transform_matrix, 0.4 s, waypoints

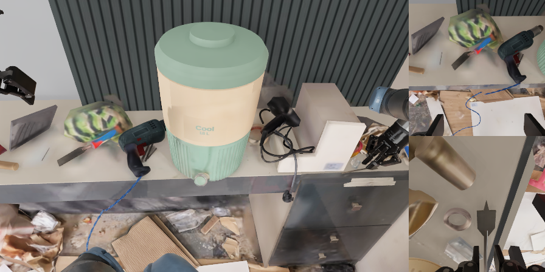R 559 -616 29, -10 42 -90, -98 -20 2, 20. L 371 367 428, 47 -1 -88, 1 -100 2, 88. Camera -109 0 774, 74 -4 -68, -3 -100 3
right matrix: 0.170 -0.980 -0.099 0.559 -0.885 -0.196 0.423 -0.616 -0.434 0.016 -0.901 0.029; gripper: 0.020
left matrix: 0.882 0.010 0.471 0.371 0.018 -1.000 -0.012 0.367 0.471 0.019 -0.882 0.428; gripper: 0.088

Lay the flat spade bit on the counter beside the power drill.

right matrix: 0.170 -0.980 -0.100 0.559 -0.885 -0.197 0.423 -0.615 -0.434 0.016 -0.901 0.012
